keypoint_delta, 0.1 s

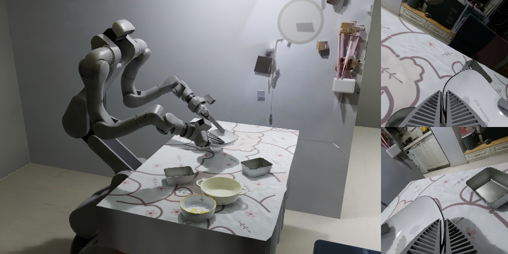R 156 728 1753, 78 47 41, 15 50 -85, 6. L 171 725 1936, 67 55 -50, -21 -50 -84, 8. Camera 842, 0 34 94, 100 0 0

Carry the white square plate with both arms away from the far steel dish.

R444508514498503497497498508 L446508516501506507498498495
